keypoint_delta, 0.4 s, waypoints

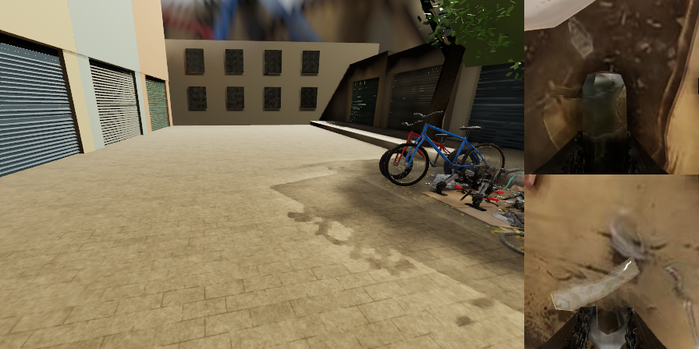R 2872 1108 2874, 17 96 22, 18 19 -97, 25. L 2919 1124 3099, 45 88 13, 28 0 -96, 25. Camera 1131, 0 28 96, 100 0 0

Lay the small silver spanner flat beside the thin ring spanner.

R499512503493499511498503484 L496509502498504486489503515
